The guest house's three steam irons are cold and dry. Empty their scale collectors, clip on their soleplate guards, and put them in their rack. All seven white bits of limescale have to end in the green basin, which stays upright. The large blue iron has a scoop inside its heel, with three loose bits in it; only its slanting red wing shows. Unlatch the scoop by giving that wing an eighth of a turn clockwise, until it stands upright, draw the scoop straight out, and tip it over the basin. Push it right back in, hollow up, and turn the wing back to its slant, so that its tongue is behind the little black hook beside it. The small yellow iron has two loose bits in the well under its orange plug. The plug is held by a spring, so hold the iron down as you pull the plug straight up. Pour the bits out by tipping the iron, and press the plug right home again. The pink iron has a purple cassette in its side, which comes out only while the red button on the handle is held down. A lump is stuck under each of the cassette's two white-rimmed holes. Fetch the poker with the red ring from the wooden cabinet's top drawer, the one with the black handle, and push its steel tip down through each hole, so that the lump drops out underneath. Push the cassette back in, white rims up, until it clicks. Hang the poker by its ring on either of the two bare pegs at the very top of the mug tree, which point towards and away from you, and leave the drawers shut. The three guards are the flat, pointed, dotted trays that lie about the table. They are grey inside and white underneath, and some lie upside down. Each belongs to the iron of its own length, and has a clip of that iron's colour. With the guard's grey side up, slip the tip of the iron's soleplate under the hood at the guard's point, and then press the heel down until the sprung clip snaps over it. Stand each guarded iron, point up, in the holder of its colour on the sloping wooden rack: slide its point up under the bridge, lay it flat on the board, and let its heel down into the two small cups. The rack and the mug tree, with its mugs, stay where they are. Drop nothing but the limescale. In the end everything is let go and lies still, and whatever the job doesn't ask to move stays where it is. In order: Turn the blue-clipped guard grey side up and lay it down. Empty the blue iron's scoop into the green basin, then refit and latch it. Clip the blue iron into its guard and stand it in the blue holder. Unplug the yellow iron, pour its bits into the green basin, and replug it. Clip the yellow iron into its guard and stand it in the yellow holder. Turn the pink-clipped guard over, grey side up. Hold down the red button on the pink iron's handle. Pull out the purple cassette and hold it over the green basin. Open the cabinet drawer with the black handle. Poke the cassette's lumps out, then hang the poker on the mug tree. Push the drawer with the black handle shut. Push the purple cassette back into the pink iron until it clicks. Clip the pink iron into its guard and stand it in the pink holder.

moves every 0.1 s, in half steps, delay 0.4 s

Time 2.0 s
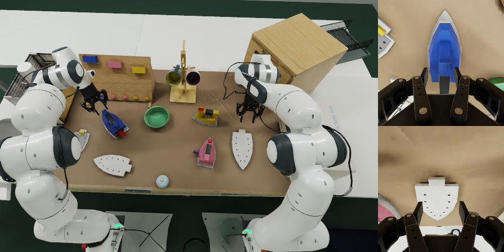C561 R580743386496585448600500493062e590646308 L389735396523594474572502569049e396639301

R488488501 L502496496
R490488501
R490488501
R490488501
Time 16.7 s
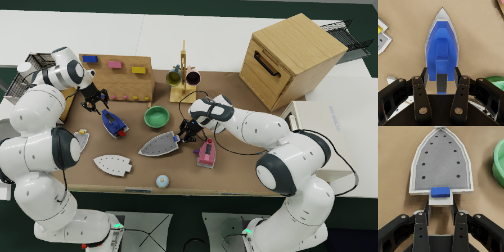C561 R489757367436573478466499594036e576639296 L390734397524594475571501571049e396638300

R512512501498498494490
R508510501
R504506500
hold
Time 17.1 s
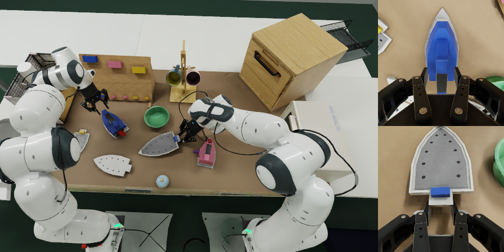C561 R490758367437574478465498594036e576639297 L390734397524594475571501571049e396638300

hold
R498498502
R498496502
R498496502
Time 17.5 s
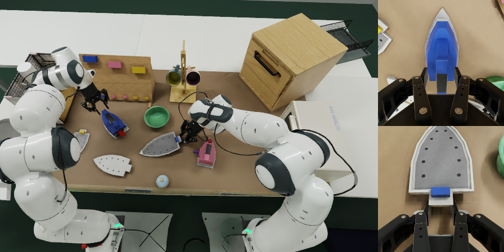C561 R491759367439576477465500594036e575639297 L390734397524594475571501571049e396638300

R498496502
R498496502
R498496502
R496498500
R496498500
R496496498
R498496498
R498496498
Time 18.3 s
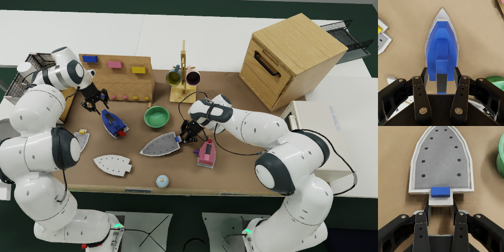C561 R491759367439576477465500594036e575640297 L390734397524594475571501571049e396638300

R498496498
hold
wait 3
R502500500500500500520
R502502500500500500520
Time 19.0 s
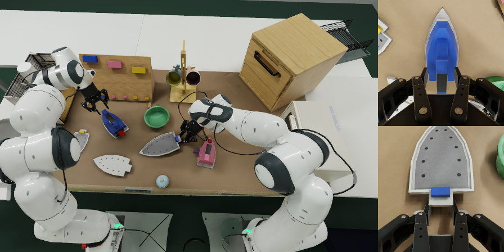C561 R491759367439575477465500594036e575640297 L390734397524594475571501571049e396638300

R502502500500500500520
R502502500500500500516
hold
hold
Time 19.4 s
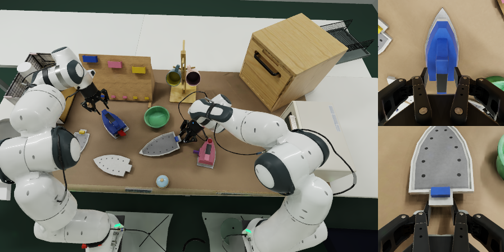C561 R491759367439575477465500594038e575640297 L390734397524594475571501571049e396638300

R508492503
R514484505
R527456510
R541432515
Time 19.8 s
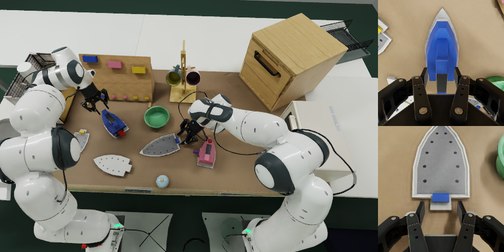C561 R491759367438575477465500594056e575640297 L390734397524594475571501571049e396638300

R515424511503508484500
R484428505504516470500
R427450489509528453500
R423470485511524461500
R399486485515528459500
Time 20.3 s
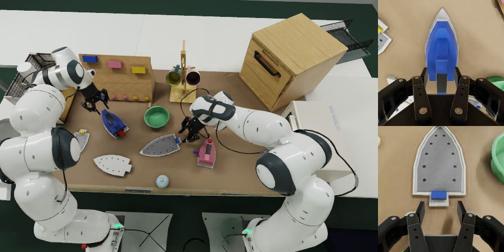C561 R493755370439575476465501594056e576639296 L390734397524594475571501571049e396638300

R428496495514524469500
R417500506520532467491
R433502513520528475491
R409502512524532472491
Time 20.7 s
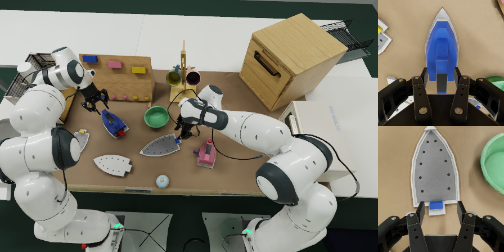C561 R485747368453586483475506597056e573636290 L390734397524594475571501571049e396638300

R421504511521526479500
R397502511529534480481
R415502512527526488481
R393502511535532484481
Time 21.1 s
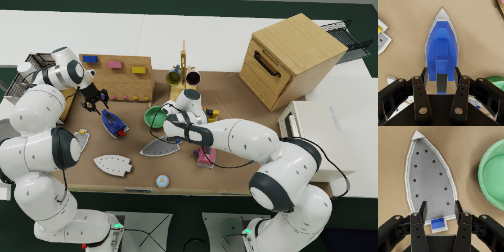C561 R474746366468595495489502599048e566637287 L390734397524594475571501571049e396638300

R413502510529526490495
R387498510541532493500
R367498507551538493500
R347496506562542498500
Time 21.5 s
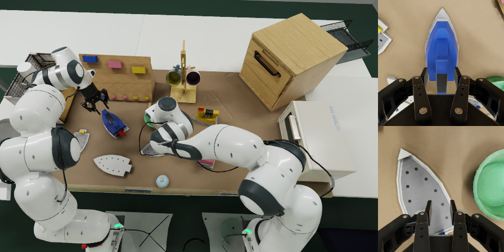C561 R463746366480597511504490599030e558640285 L390734397524594475571501571049e396638300

R334498499568542505500
R338500499571540511500
R343498503575536517500
R359504510571530519500
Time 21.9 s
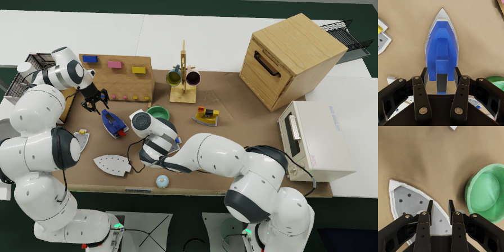C561 R449745367491594534520468593028e547645281 L390734397524594475571501571049e396638300

R373510513565524518500
R409526518545514513500
R438540522528506508500
R464538524514500503500
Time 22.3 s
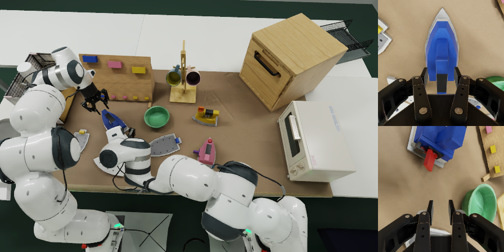C561 R428744364498575566540440570028e531657273 L390734397524594475571501571049e396638300

R480528525508498503500
R485516515
R485510507
R486508503
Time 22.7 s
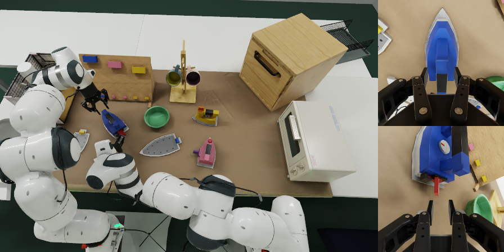C561 R416748365500559581550430551028e521671267 L390734397524594475571501571049e396638300

R488510501
R488512501
R490512501
R490510501
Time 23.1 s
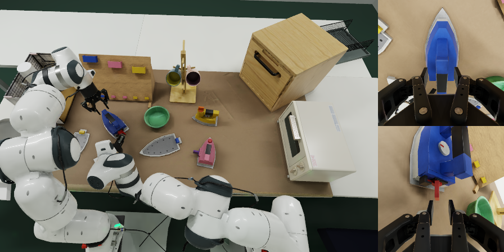C561 R416749367501557582551429548028e519674268 L390734397524594475571501571049e396638300

R492508501
R494504500
hold
hold
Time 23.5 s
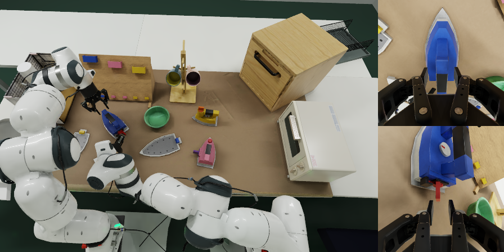C561 R415750367500556583550428549028e519675268 L390734397524594475571501571049e396638300

hold
hold
hold
hold
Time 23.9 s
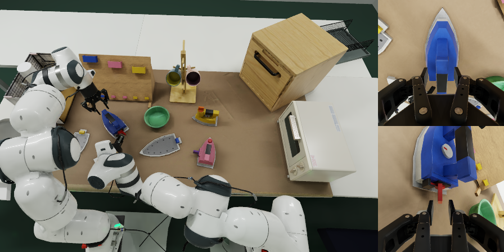C561 R414750368499556583550429549028e519676269 L390734397524594475571501571049e396638300

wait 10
R503506508 L502510498
R503512518 L504520496
R502520530 L511536491
R499526538 L515548489
R493530538 L517554491
R490528529 L512544495
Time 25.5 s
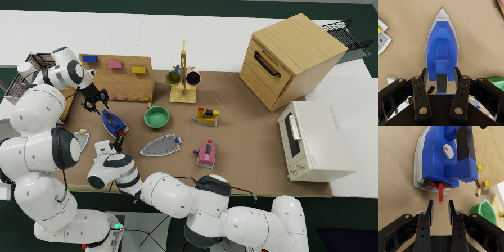C561 R414751368499557582550429550028e519676269 L390734396524594475571501571049e396638300

R485524521 L512538497
R483518513 L510534501
R483514509 L510532501
R485512507 L512532501
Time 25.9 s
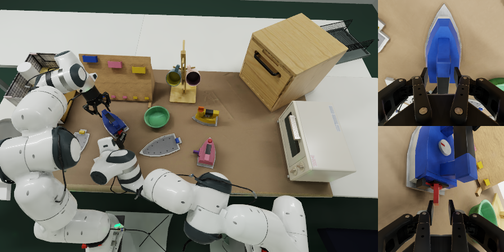C561 R416753372500558582550429550028e519677271 L392739394524594474571502570049e396638300

R487514509 L512532501
R487512507 L512526503
R487512507 L510526503
R488512505 L510524505
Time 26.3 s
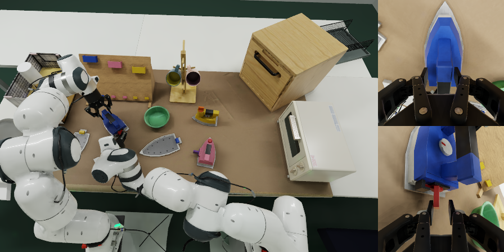C561 R416754374500557582550429550028e518679273 L392742393523594474571502570049e397638300

R488512505 L508522505
R490510503 L508518507
R492508503 L508516507
R496504502 L507514509
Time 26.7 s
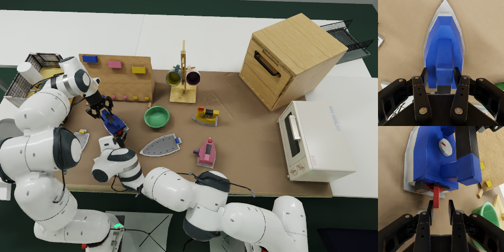C561 R416754375500557582550429550028e518680273 L393744393523594474571502570049e397638300

L507514509
L507514509
L508512507
L508508505
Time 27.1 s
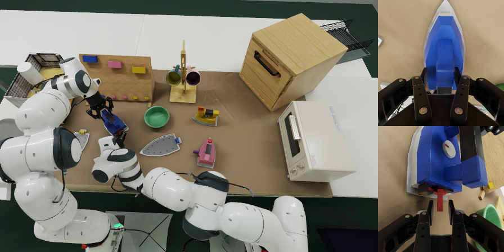C561 R414756375499557582549429550028e518681274 L393745392523594474571502570049e397638300

L506504502
hold
hold
hold
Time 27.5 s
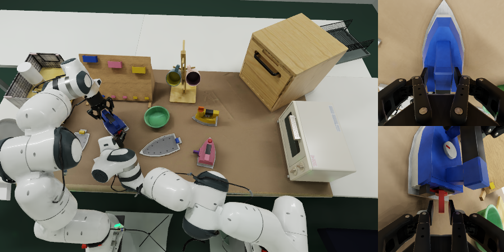C561 R414756375499557582550429550028e518682274 L394746393523594475571502570049e397638300

hold
hold
hold
hold
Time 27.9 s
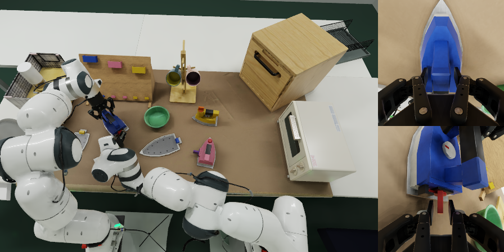C561 R414756375499557582550429550028e518682274 L394747393523594475571501570049e397638300

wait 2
R502500498500502498472 L500500500500500500460
R502500498500502500472 L500500500500500500460
R502500500500502500472 L500500500500500500460
R502500500500502498486 L500500500500500500467
R502500500500502498492 L500500500500500500475
R502500500500502498492 L500500500500500500475
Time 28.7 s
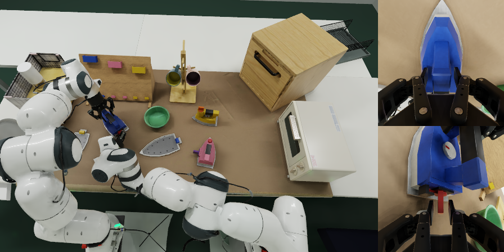C561 R414756375499557582550429550021e518682274 L394747393524594476571501571041e397638300

R502500500500502500492 L500500500500500500475
hold
hold
hold
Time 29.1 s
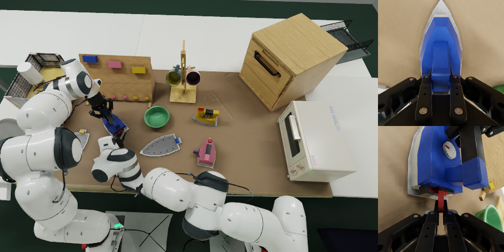C561 R414756375499557582550429550009e518682274 L394747393524594476571500571025e397638300

hold
R502500502496500504492 L500504498
R502500502491500507492 L500508498
R502500502481500519492 L500510496
R502500502472500526492 L500514496
R502500502466498534492 L500514496
R502500502461496539492 L500514496
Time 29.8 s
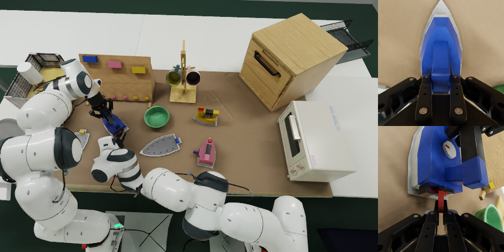C561 R414756375499557582550429550009e518682274 L394747393524594476571500571025e397638300

R502500500461496541492 L500514494
R504500498461494541492 L503514492
R504500496461494539492 L503514492
R504500496461494539492 L503514492
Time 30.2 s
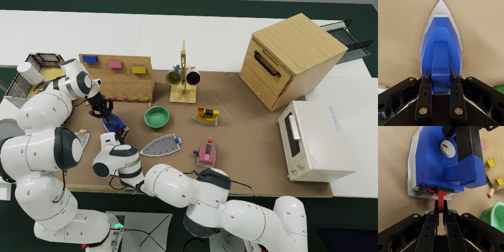C561 R414756375496564577557438554009e519680275 L394747393524594476571500571025e397638300

R504500496463496540492 L503514492
R504500496465496540492 L503514490
R504500496470496534492 L505514490
R504498496474496530492 L505514490
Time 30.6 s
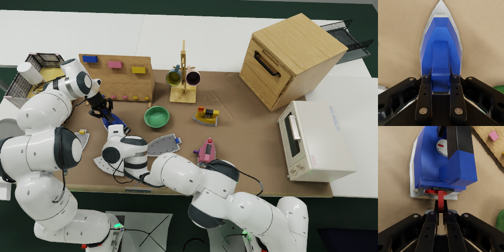C561 R413756375481576562567464565009e524672282 L394747394524594476571500571025e397638300

R506498496480496525492 L505514490
R506498496487496519492 L505514490
R506498496493496514492 L505514490
R506498496497496508492 L505514490
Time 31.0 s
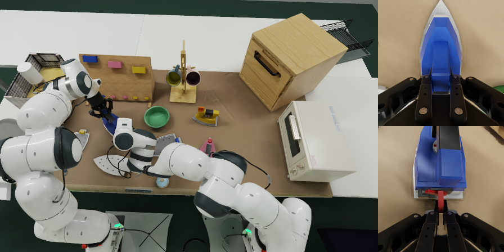C561 R413756375468581548572488569009e530668288 L394747394524594476571500571025e397638300

R506498496500498506492 L505514490
R506498496 L505514490
R506498496 L505514490
R506498496 L505514490
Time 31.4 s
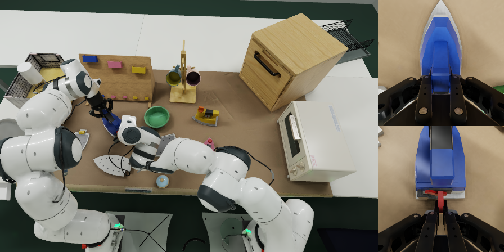C561 R413756375462582543572497570009e532667292 L394747394524594476571500571025e397638300

R506498496 L505514490
R506498496 L505514490
R506498496 L505514490
R506498496 L503514490
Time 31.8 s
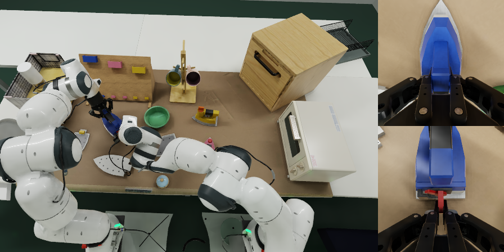C561 R413756375460581542571499570009e533667292 L394747394524594476571500571025e397638300

R504498496 L503514490
L503514490
L503514490
L503514490
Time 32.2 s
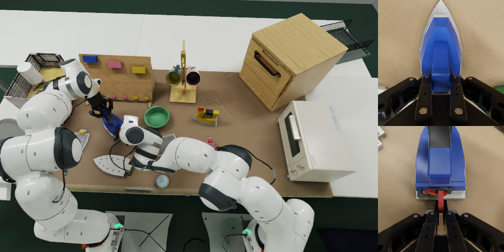C561 R413756375459581542571500570009e533667293 L394747394524594476571500571025e397638300

L503514490
L503514490
L503514490
L503514490
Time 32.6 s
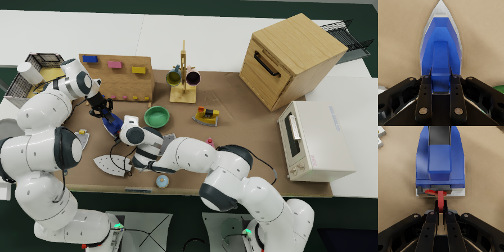C561 R414756374459581542571500570009e534666292 L394747394524594476571500571025e397638300

L503514490
L503514490
L503514490
L503514490
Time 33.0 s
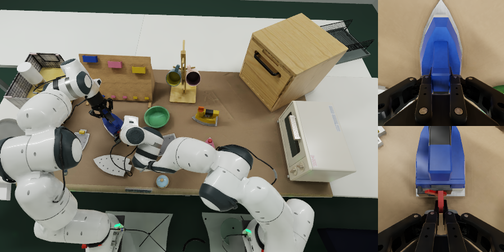C561 R414756374459581542571499571009e534666292 L394747394524594476571500571025e397638300

L503514490
L503514490
R498498502 L503514490
R498498502 L503514490
R498498502 L503514490
R502498498 L503514490
R507498492 L503514490
R513498487 L503514490
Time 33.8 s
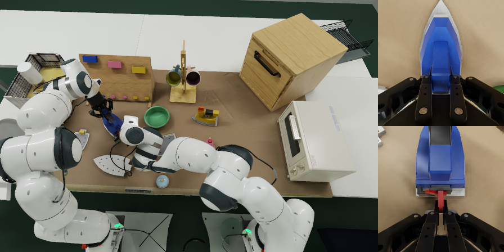C561 R414756374459581542571499570009e534666292 L394747394524594476571500571025e397638300

R517498481 L503514490
R520496477 L503514490
R524496476 L503514490
R526496474 L503514490
R528498472 L503514490
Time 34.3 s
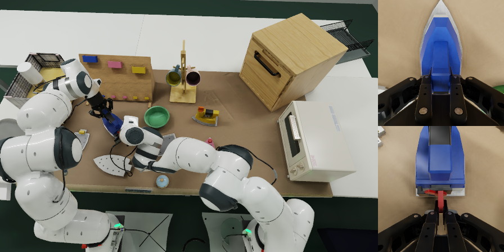C561 R414756374460581542571499570009e534665292 L394747394524594476571500571025e397638300

R526498472 L503514490
R526498472 L503514490
R526498472 L503514490
R528498470 L503514490
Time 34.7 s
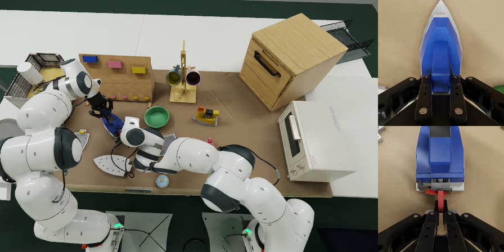C561 R416756372460582542572499570009e535663291 L394747394524594476571500571025e397638300

R528498470 L503514490
R522498475 L503514490
R522498475 L503514490
R522498473 L503514490
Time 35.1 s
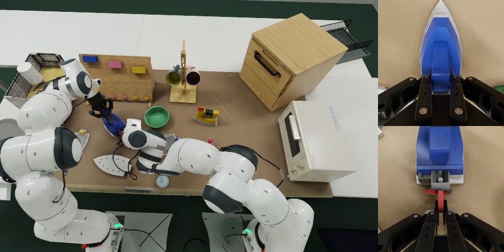C561 R418756370461582542572499570009e536661290 L394747394524594476571500571025e397638300

R524498472 L503514490
R526498470 L503514490
R522496475 L503514490
R522496473 L503514490
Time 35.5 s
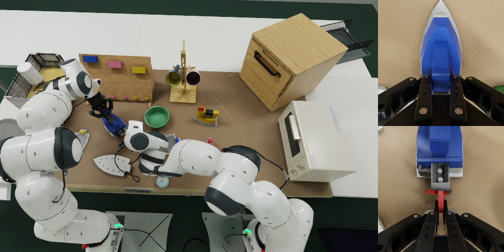C561 R421756367461582542572499570009e537658288 L394747394524594476571500571025e397638300

R522496473 L503514490
R524498472 L503514490
R526496470 L503514490
R522496475 L503514490
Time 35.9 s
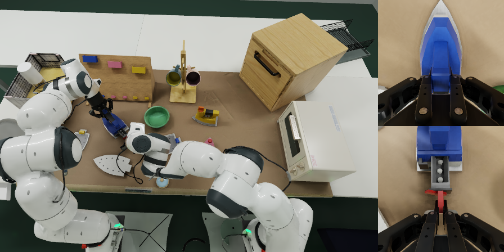C561 R424756365461582542572499570009e538655286 L394747394524594476571500571025e397638300

R520496475 L503514490
R518494475 L503514490
R518492475 L503514490
R518492473502498506492 L503514490
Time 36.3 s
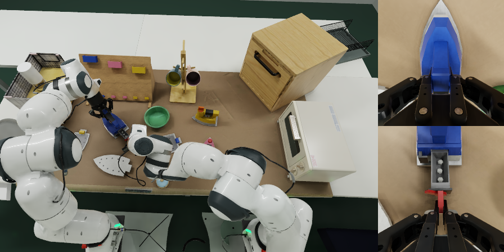C561 R426756363461582542572498570009e539654285 L394747394524594476571500571025e397638300

R516492477502498506492 L503514490
R516492477 L503514490
R515492479 L503514490
R511492483 L503514490
